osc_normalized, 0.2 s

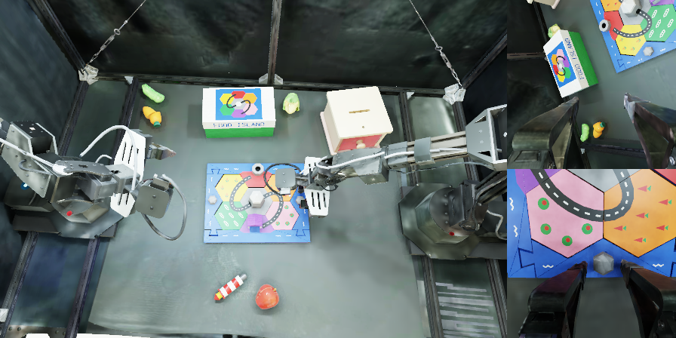R 38 -105 28, -2 28 -96, 100 7 0, 34. L 0 199 280, 47 -48 -74, -73 26 -63, 47. Camera -271 19 890, 41 1 -91, 5 -100 1

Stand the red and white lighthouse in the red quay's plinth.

[0.002, -0.016, 0.042, 0.000, 0.000, 0.000, -0.16, 0.000, 0.000, 0.000, 0.000, 0.000, 0.000, -0.60]
